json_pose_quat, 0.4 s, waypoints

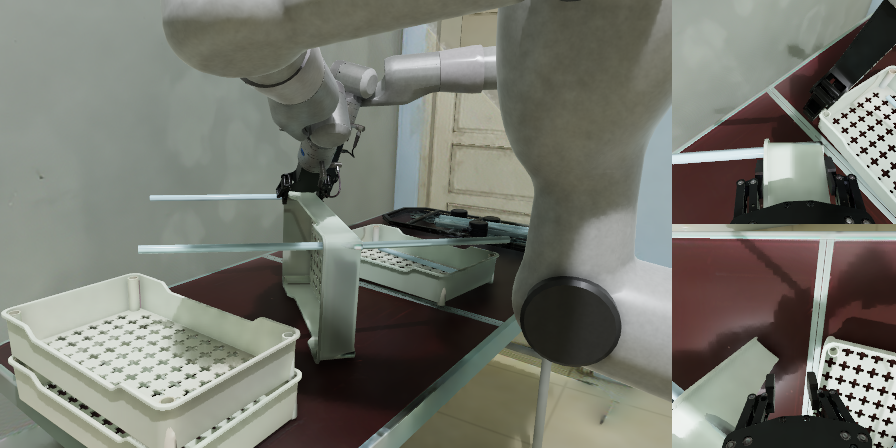R 517 -276 160, 25 22 -94, -9 -96 -25, 31. L 487 -178 191, 52 -57 -64, -76 -65 -4, 57. Camera -20 687 411, 43 -86 -26, -89 -45 0
{"right": {"position": [0.517, -0.276, 0.160], "rotation": [0.117, -0.984, 0.062, -0.120], "gripper": 0.031}, "left": {"position": [0.487, -0.178, 0.191], "rotation": [0.161, 0.820, -0.384, 0.393], "gripper": 0.057}}

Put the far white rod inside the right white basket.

{"right": {"position": [0.600, -0.201, 0.205], "rotation": [0.213, -0.938, -0.103, -0.253], "gripper": 0.032}, "left": {"rotation": [0.161, 0.820, -0.383, 0.393], "gripper": 0.016}}
